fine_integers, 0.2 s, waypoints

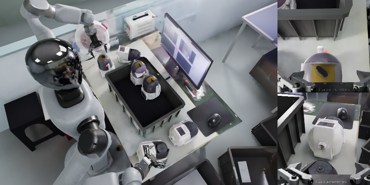R 297 -331 183, 78 23 -58, 26 -96 -2, 102. L 283 491 219, 4 -38 -92, -100 -7 -1, 101. Camera 32 -534 1346, 26 45 -85, 87 -49 0
29669,-33140,18259,-26519,-3405,-13639,10180,28321,49068,21907,20876,-19441,4288,10110

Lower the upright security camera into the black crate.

29669,-33140,18259,-26519,-3405,-13639,10180,28845,49217,22084,20956,-19297,4213,10180
